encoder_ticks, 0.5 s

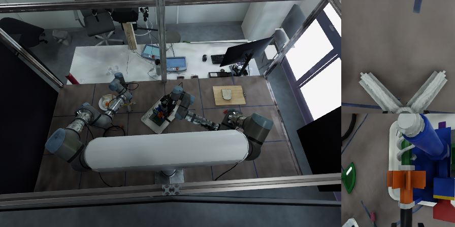R joints 42 -41 85 -87 144 15, 459 -15 207, -32 32 -89, 66 -59 -46, 31. L joints -62 -148 -33 -85 -146 -24, 693 388 85, -43 -7 -90, 17 -99 0, 48. Camera -192 -6 1651, 42 -3 -91, -7 -100 0
2527,1579,3012,1054,3687,2224,31,1339,367,1676,1079,393,1776,48

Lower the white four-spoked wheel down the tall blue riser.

2527,1579,3012,1054,3687,2224,32,1344,370,1679,1069,391,1770,48
